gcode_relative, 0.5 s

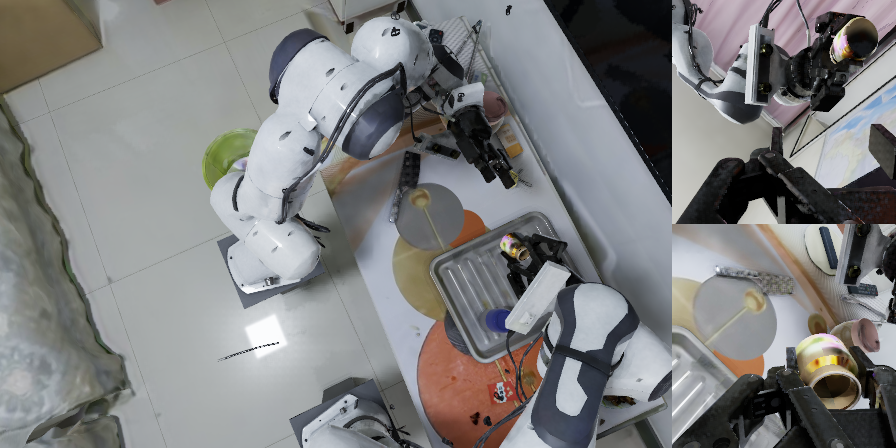R 437 9 315, 1 75 -67, 61 52 59, 43. L 462 135 350, -15 -94 32, 71 -32 -63, 65. Camera 53 30 1194, 9 19 -98, 91 -42 0

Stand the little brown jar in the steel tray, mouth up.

T1 G91 G1 X-6.7 Y-12.6 Z-68.0 A-13.8 B-0.4 C0.1 S2.6
T2 G91 G1 X0.1 Y1.5 Z-0.9 A0.0 B0.0 C0.0 S64.9
